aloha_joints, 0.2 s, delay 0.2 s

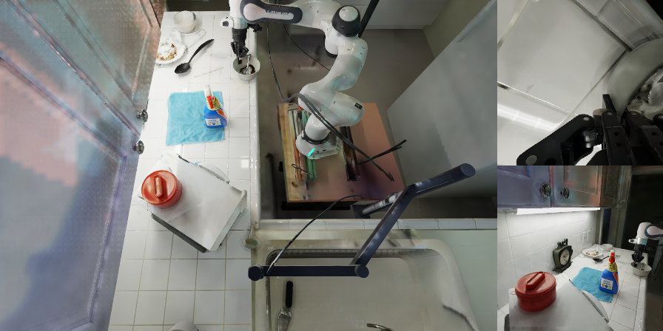R joints -119 79 91 -101 -60 88 -53, 355 -445 43, 4 33 -94, -60 76 25, 6. Camera 340 547 990, -1 -37 -93, -100 4 0
[-2.073, 1.378, 1.580, -1.754, -1.049, 1.529, -0.922, 0.07]

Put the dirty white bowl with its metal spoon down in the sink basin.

[-2.075, 1.389, 1.585, -1.759, -1.044, 1.538, -0.912, 0.00]
